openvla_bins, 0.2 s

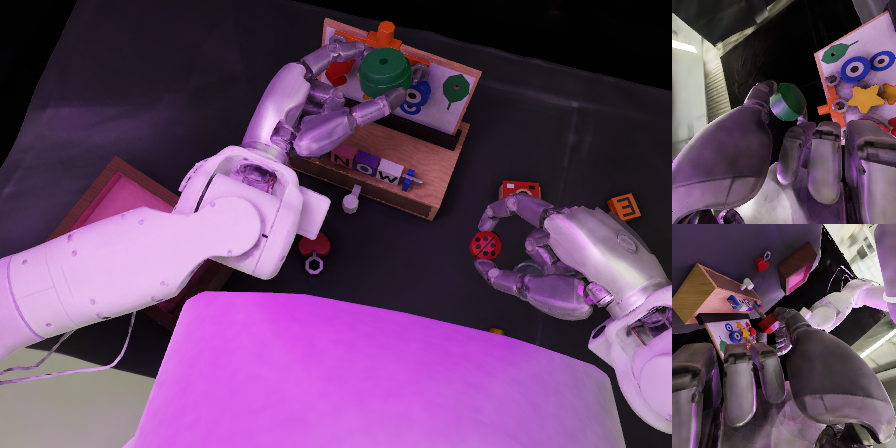R 160 24 619, -69 3 72, -18 96 -21, 28, tips -48 -77 198, -45 -113 197, -26 -77 97, -6 -78 92, 12 -86 82. L 51 -147 614, 95 -25 18, -31 -74 60, 52, tips -52 67 197, -52 134 198, -27 81 94, -5 83 90, 13 89 80. Camera 794, 0 -28 -96

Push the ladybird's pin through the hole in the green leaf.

136 117 139 146 150 111 2 128 128 128 128 128 128 128 128 128 128 128 128 128 128 128 128 128 128 128 128 128 19 128 128 128 128 128 128 128 128 128 128 128 128 128 128 128
